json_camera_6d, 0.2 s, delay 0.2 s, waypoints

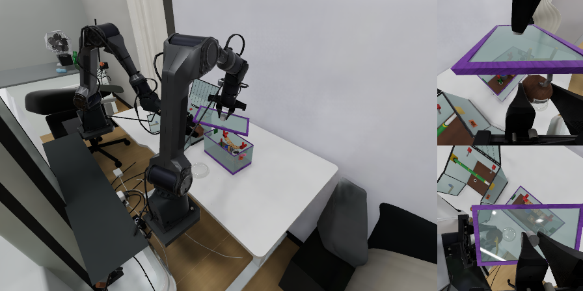R 21 -120 818, -16 59 79, 97 26 0, 22. L -90 -61 847, 82 52 24, -16 61 -78, 48. Camera 653, 0 -79 -61
{"right": {"position": [0.021, -0.120, 0.818], "rotation": [0.202, -0.765, 0.612, 0.966, 0.259, 0.005], "gripper": 0.022}, "left": {"position": [-0.090, -0.061, 0.847], "rotation": [0.546, -0.601, -0.584, -0.161, 0.608, -0.777], "gripper": 0.048}}

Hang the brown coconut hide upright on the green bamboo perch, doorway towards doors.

{"right": {"position": [0.021, -0.119, 0.819], "rotation": [0.210, -0.761, 0.614, 0.965, 0.263, -0.003], "gripper": 0.000}, "left": {"position": [-0.089, -0.061, 0.846], "rotation": [0.533, -0.607, -0.590, -0.162, 0.611, -0.775], "gripper": 0.040}}
